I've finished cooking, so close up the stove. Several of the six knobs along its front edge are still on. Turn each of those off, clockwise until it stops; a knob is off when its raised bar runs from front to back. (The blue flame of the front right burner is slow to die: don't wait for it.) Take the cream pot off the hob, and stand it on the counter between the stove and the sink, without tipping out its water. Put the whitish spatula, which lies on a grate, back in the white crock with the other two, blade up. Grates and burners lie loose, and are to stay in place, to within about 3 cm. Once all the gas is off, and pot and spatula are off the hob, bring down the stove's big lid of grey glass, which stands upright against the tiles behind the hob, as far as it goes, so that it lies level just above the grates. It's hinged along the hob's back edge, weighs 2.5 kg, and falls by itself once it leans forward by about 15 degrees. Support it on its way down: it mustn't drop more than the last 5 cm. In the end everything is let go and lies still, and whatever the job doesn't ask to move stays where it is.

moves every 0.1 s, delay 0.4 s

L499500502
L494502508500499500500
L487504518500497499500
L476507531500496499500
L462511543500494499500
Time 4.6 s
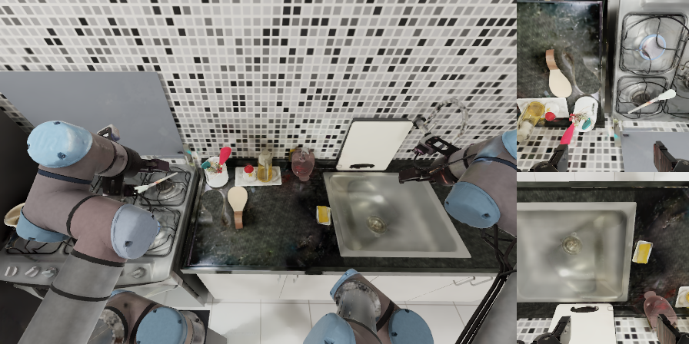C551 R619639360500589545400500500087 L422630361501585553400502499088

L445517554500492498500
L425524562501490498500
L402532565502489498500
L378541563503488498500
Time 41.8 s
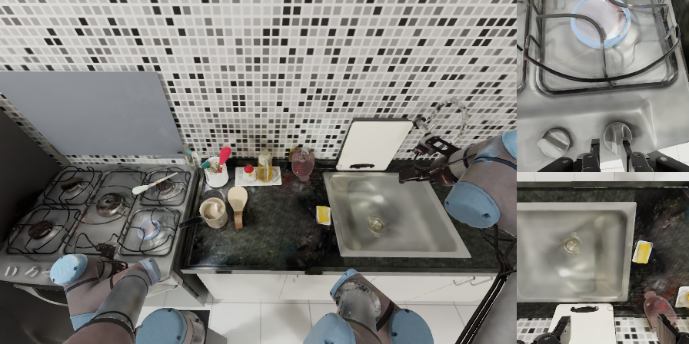C551 R619639360500589545400500500087 L376731317500597524600500501025

L467503499500453488500
L470503498500458489500
L475503498500465491500
L481502498500474494500
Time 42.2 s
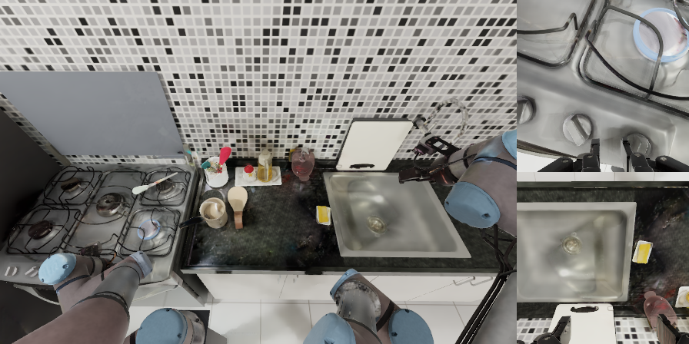C551 R619639360500589545400500500087 L368731317500597524590489542025

L488502499500483496500
L493501499500491498500
L496501500500495499500
hold
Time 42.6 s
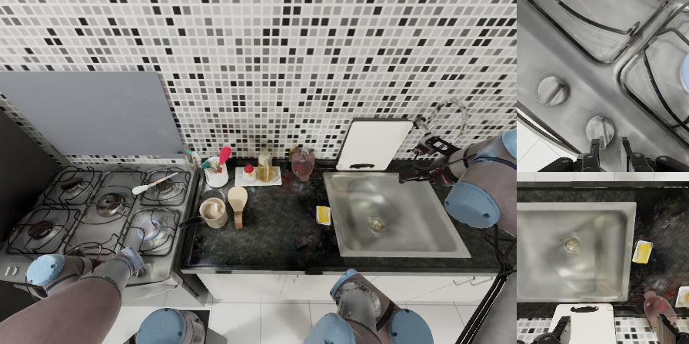C551 R619639360500589545400500500087 L362732317500597524572483568025

hold
hold
hold
hold
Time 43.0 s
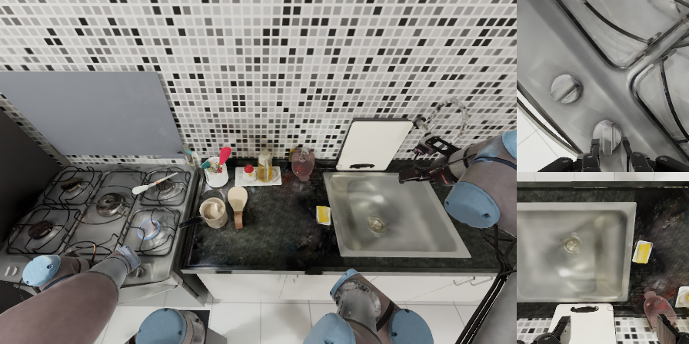C551 R619639360500589545400500500087 L359732317500597524563481575025

hold
L500502500500502500500
L500504500
L500506500500503501500
L500506500500503501500
L500507500500503501500
L500507500
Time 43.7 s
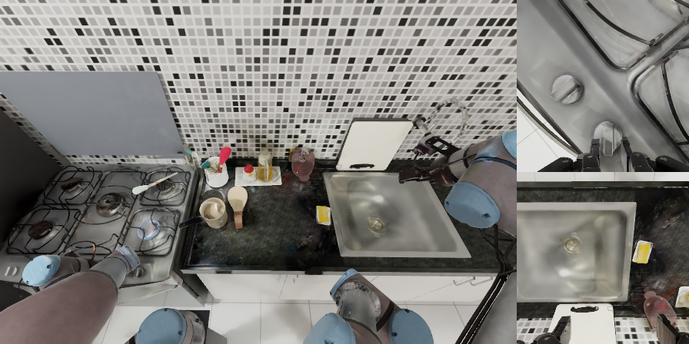C551 R619639360500589545400500500087 L359732317500597524563481575025

L500507501
L501506501
L501506501
L501506500
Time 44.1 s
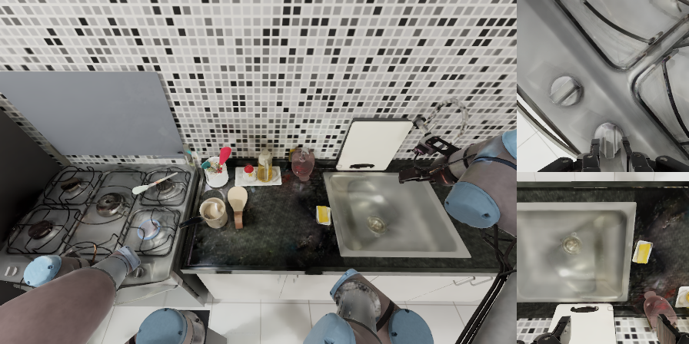C551 R619639360500589545400500500087 L359734317500597524565482574025

L501505500
L501504500
L501504500
L501504501
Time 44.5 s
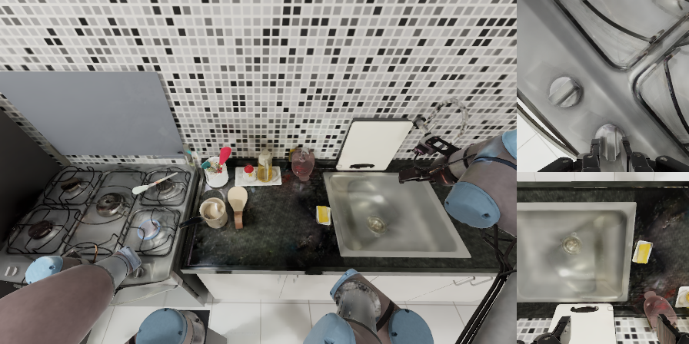C551 R619639360500589545400500500087 L359735317500597524566482573025

L501504501
L501504501
L501504501
L501504501
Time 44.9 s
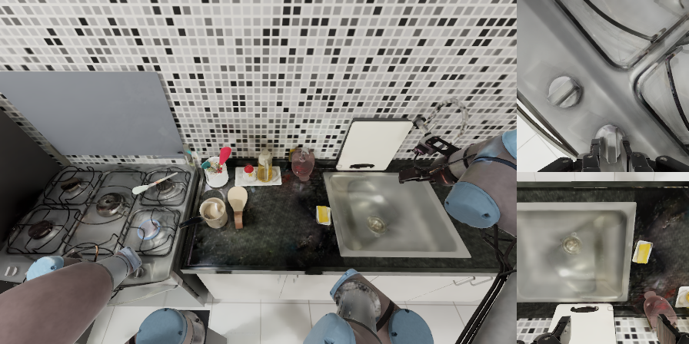C551 R619639360500589545400500500087 L358736317500597524566482573025

L501504501
L501503500500518504500
L501502500500535508500
L501501500500551512500
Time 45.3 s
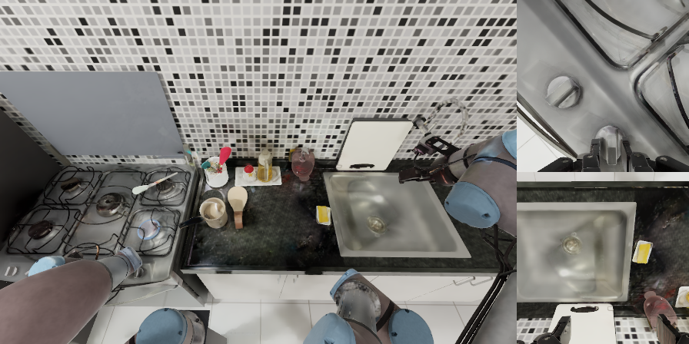C551 R619639360500589545400500500087 L359737317500597524566482573025

L501501500500561515500
L501500500500566516500
L500500500500569517500
L500500500500559515500
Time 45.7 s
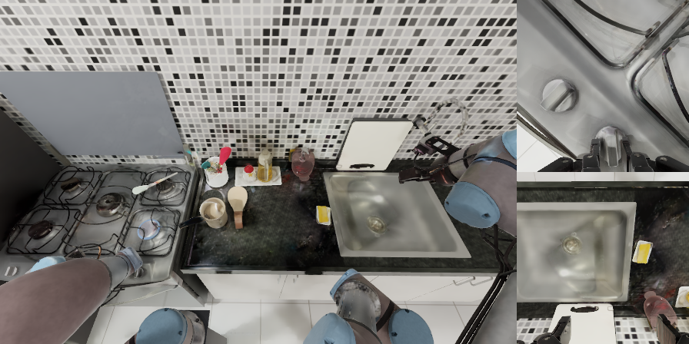C551 R619639360500589545400500500087 L359738318500597524578485561025

L500500500500549512500
L500500500500533508500
L500500500500520505500
L500499500500511503500
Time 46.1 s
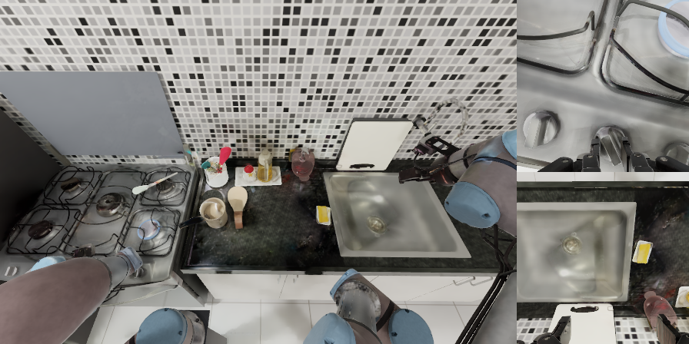C551 R619639360500589545400500500087 L359738318500597524599497510025

L500499499500505501500
L500499499
hold
hold
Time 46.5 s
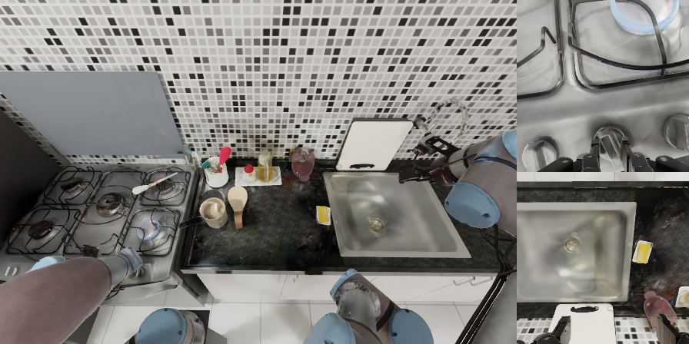C551 R619639360500589545400500500087 L359738318500597524599504484025

hold
L500499501500508502500
L500500501500515504500
L500500501500520505500
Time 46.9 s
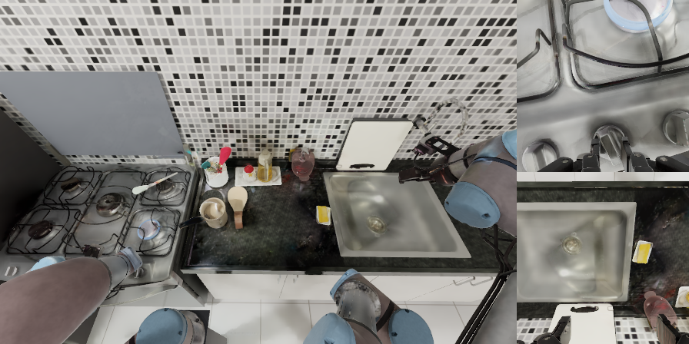C551 R619639360500589545400500500087 L359738317500597524598504481025

L500500501500522506500
L500500501500518505500
L500500500500514504500
L501500500500510503500
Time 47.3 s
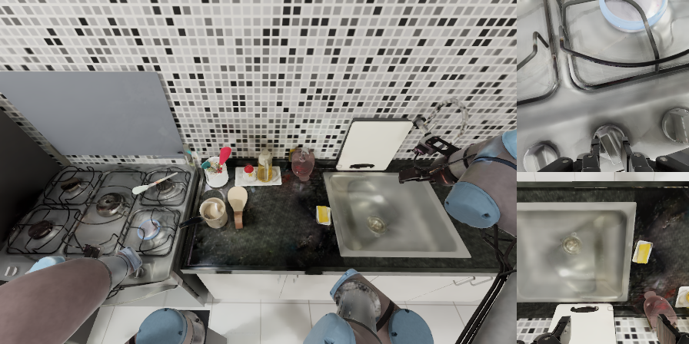C551 R619639360500589545400500500087 L359738317500597524596506474025

L501500500500508502500
L501501500500506501500
L501501500500506501500
L501501500500505501500
